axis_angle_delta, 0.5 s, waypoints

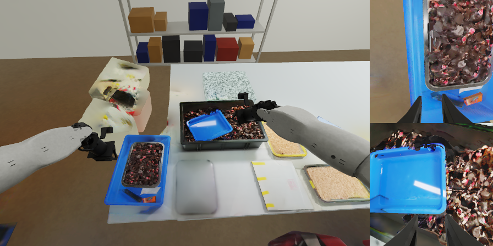R 775 -189 185, 55 34 -77, 38 -91 -13, 31. L 569 380 154, 13 -21 -97, -5 -98 20, 22. Base. Camera 158 61 848, 66 1 -75, 0 -100 -1

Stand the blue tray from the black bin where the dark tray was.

right position: 5.6 1.4 -9.1; rotation: 0.88 0.38 -0.27 1.0; gripper: 3.2
left rotation: -0.05 -0.98 0.20 0.1; gripper: 2.2
base: 0.0 0.0 0.0
